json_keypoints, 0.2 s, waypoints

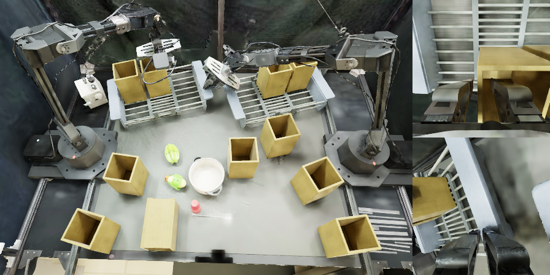R 252 54 95, 14 62 -77, -14 -76 -64, 2. L 313 212 128, -2 -1 -100, -29 96 -1, 23. Camera -380 9 831, 49 4 -87, 4 -100 -3
{"right": {"points": [235.8, -20.8, 187.4, 253.9, 62.4, 102.1, 251.0, 45.8, 88.1]}, "left": {"points": [315.4, 213.4, 248.0, 307.0, 232.8, 127.9, 319.7, 191.2, 128.1]}}

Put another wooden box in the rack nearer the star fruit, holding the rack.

{"right": {"points": [233.7, -26.4, 169.5, 248.4, 53.3, 80.2, 245.1, 35.6, 66.7]}, "left": {"points": [315.6, 213.2, 248.0, 306.9, 233.3, 127.9, 319.8, 190.8, 128.1]}}
